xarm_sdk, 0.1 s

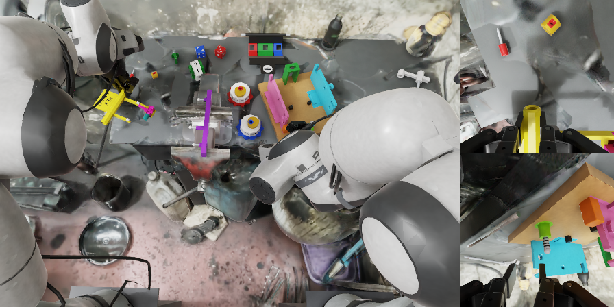R 505 -252 91, 69 -52 -51, 65 75 12, 32. L 642 330 65, -1 -1 -100, -38 -92 1, 21. Camera 72 -2 922, 39 0 -92, 2 -100 1
right.set_servo_cartesian([505.5, -252.3, 90.6, 166.8, 58.6, 127.4])
right.set_gripper_position(305)
left.set_servo_cartesian([641.9, 330.3, 65.4, 179.4, 0.4, -22.3])
left.set_gripper_position(202)

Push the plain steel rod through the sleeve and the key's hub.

right.set_servo_cartesian([503.1, -268.4, 103.7, 167.1, 47.1, 121.0])
right.set_gripper_position(303)
left.set_gripper_position(1)
